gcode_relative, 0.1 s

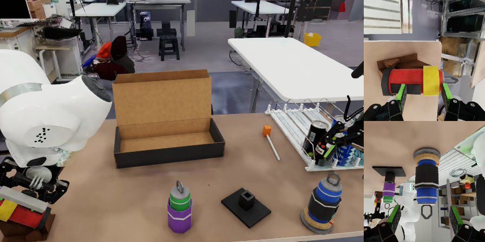R 288 -374 147, -43 66 -62, -84 -54 1, 84. L 288 389 106, -3 63 -78, -3 77 63, 60. Camera -149 53 564, 85 -7 -52, -8 -100 0

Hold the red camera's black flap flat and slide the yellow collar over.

T1 G91 G1 X0.0 Y0.0 Z0.0 A0.0 B0.0 C0.0 S83.9
T2 G91 G1 X0.0 Y0.0 Z0.0 A0.0 B0.0 C0.0 S60.2
